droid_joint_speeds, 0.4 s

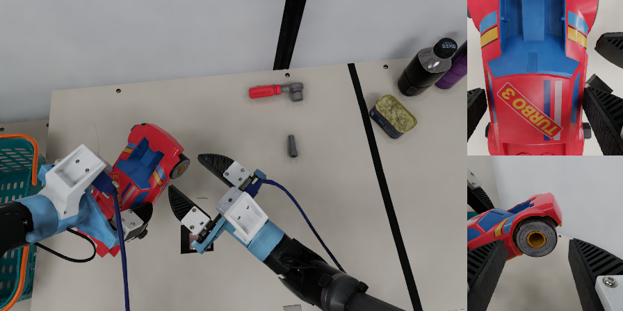R joints 43 93 -31 0 -54 -1, 331 18 182, 73 68 -6, 68 -73 0, 62. L joints -14 78 -63 -26 53 46, 322 136 174, 38 -42 -82, -74 -68 1, 94. Camera 169 -44 723, 33 -3 -94, -11 -99 -1

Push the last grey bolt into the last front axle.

[-0.09, -0.25, 0.27, 0.38, 0.10, -0.29, 0.35, 0.00, 0.00, 0.00, 0.00, 0.00, 0.00, 0.44]
